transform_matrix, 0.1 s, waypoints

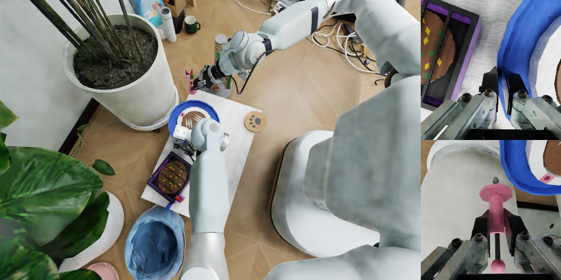R 571 -190 418, 65 17 -74, -25 97 0, 16. L 518 43 312, 35 0 -94, 7 -100 3, 5. Camera 357 189 1068, 10 -27 -96, -94 -33 0
right matrix: -0.714 -0.250 0.654 0.571 -0.186 0.968 0.167 -0.190 -0.675 -0.002 -0.738 0.418; gripper: 0.016
left matrix: 0.934 0.068 0.352 0.518 0.074 -0.997 -0.004 0.043 0.351 0.030 -0.936 0.312; gripper: 0.005

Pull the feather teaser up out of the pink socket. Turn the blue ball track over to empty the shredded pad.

right matrix: -0.721 -0.242 0.650 0.576 -0.178 0.970 0.163 -0.206 -0.670 0.002 -0.743 0.426; gripper: 0.000
left matrix: 0.863 0.039 0.504 0.507 0.061 -0.998 -0.028 0.098 0.502 0.055 -0.863 0.362; gripper: 0.000
